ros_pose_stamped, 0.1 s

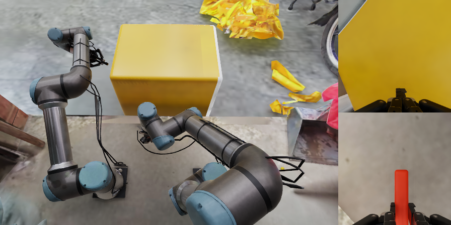R 216 33 267, 0 0 -100, -73 68 0, 23. L 698 338 303, -32 -90 -30, 74 -44 52, 1. Camera -159 -43 1261, 47 -1 -88, 0 -100 1
right_pose: {position: {x: 0.2164, y: 0.0332, z: 0.2667}, orientation: {x: 0.399, y: -0.917, z: 0.002, w: 0.000}}
right_gripper: {position: 0.0230}
left_pose: {position: {x: 0.6976, y: 0.3381, z: 0.3029}, orientation: {x: 0.764, y: 0.261, z: -0.367, w: 0.463}}
left_gripper: {position: 0.0007}

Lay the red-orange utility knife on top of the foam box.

right_pose: {position: {x: 0.2516, y: 0.0249, z: 0.3498}, orientation: {x: 0.383, y: -0.924, z: 0.001, w: 0.000}}
right_gripper: {position: 0.0000}
left_pose: {position: {x: 0.6976, y: 0.3381, z: 0.3029}, orientation: {x: 0.763, y: 0.262, z: -0.367, w: 0.463}}
left_gripper: {position: 0.0002}
